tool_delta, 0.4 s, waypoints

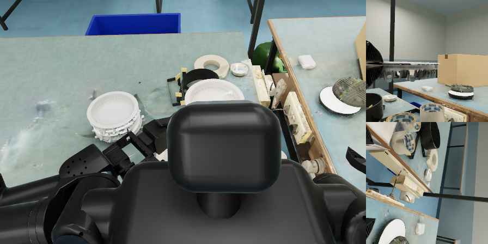R 478 625 422, -37 28 88, 91 -4 40, 94. L -1 565 483, 74 1 67, 0 100 -1, 4. Camera 769, -2 78 63, 100 3 0

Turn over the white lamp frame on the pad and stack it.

L458478494514491497496
